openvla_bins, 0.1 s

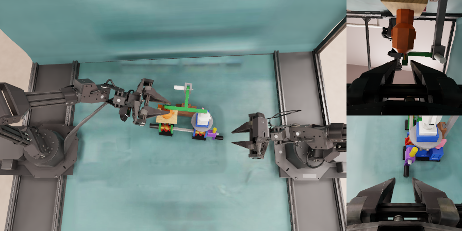R 220 78 971, -79 11 61, 8 -95 29, 31. L -22 -26 900, 96 21 21, 14 -94 32, 25. Camera 1039, -1 -28 -96

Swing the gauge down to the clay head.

128 128 128 128 128 128 114 128 128 128 128 128 128 101
